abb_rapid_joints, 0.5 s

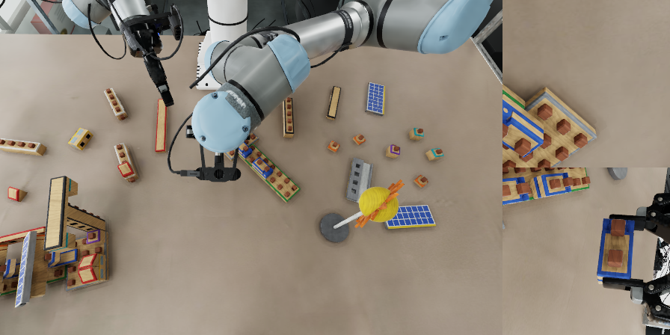R joints 11 -81 125 -58 52 -39, 397 -149 249, 76 31 -57, 54 19 82, 43. L joints -41 -158 -65 -67 -145 -44, 462 -34 187, -50 -9 -86, -1 -99 11, 64. Camera 800 5 697, -43 7 -90, 6 100 5
T_ROB_R: MoveAbsJ [10.5,-81.3,124.7,-58.0,51.8,-38.9], vmax, fine, tool0;
T_ROB_R: g_MoveTo 42.8;
T_ROB_L: MoveAbsJ [-41.0,-158.0,-64.5,-67.1,-145.1,-43.7], vmax, fine, tool0;
T_ROB_L: g_MoveTo 64.0;

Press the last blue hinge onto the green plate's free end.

T_ROB_R: MoveAbsJ [9.4,-80.5,125.2,-60.4,47.9,-33.1], vmax, fine, tool0;
T_ROB_R: g_MoveTo 42.3;
T_ROB_L: MoveAbsJ [-40.5,-163.7,-58.6,-65.9,-147.6,-47.8], vmax, fine, tool0;
T_ROB_L: g_MoveTo 23.5;
